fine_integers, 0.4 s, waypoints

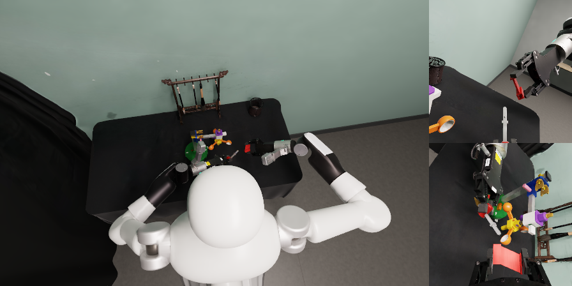R 408 -178 236, 28 82 -50, 71 18 68, 41. L 387 -72 172, 29 -93 -23, -86 -36 36, 18. Camera -40 21 1267, 43 -2 -90, -10 -99 -2
40792,-17795,23583,-12251,-22827,-14694,4112,38693,-7199,17239,17487,-8244,10418,1805

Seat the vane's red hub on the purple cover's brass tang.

41241,-14985,25360,-7766,-27655,-13912,0,37518,-5609,19278,15998,-7748,10377,0
